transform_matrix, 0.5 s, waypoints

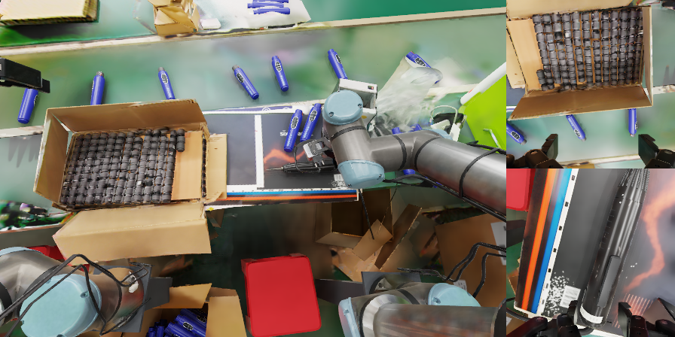R 404 -243 68, 8 -25 -96, 95 31 0, 49. L 378 441 412, 45 2 -89, 0 100 2, 87. Camera 70 8 758, 40 1 -92, 2 -100 0
right matrix: -0.302 0.950 0.079 0.404 0.916 0.312 -0.254 -0.243 -0.266 -0.004 -0.964 0.068; gripper: 0.049
left matrix: -0.893 -0.002 0.450 0.378 0.006 1.000 0.017 0.441 -0.450 0.018 -0.893 0.412; gripper: 0.087

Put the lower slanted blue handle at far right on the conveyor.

right matrix: -0.817 0.525 0.238 0.373 0.502 0.851 -0.154 -0.390 -0.284 -0.007 -0.959 0.115
